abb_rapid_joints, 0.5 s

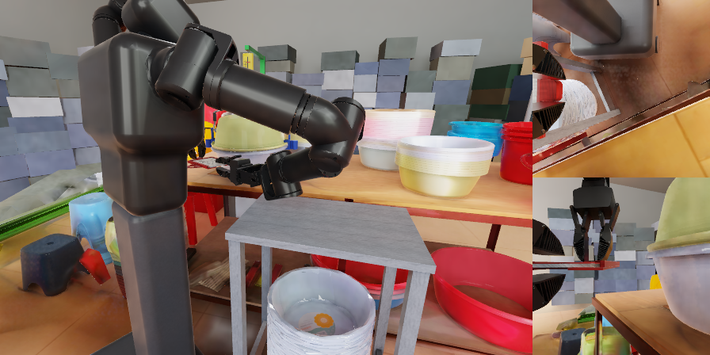R joints -61 -53 101 -119 -136 14 23, 270 79 135, 0 100 -1, 0 -1 -100, 19. L joints 7 147 -1 -145 -105 -16 26, 273 236 146, 0 -21 -98, 100 0 0, 24. Camera -275 -706 360, 68 68 -28, 71 -71 0
T_ROB_R: MoveAbsJ [-61.2,-53.0,100.9,-118.7,-135.9,14.4,23.1], vmax, fine, tool0;
T_ROB_R: g_MoveTo 19.4;
T_ROB_L: MoveAbsJ [7.1,146.7,-0.5,-145.1,-105.3,-16.0,25.8], vmax, fine, tool0;
T_ROB_L: g_MoveTo 23.7;

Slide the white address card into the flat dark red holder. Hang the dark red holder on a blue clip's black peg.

T_ROB_R: MoveAbsJ [-62.7,-61.3,101.5,-118.9,-133.8,20.5,28.0], vmax, fine, tool0;
T_ROB_R: g_MoveTo 19.5;
T_ROB_L: g_MoveTo 0.0;
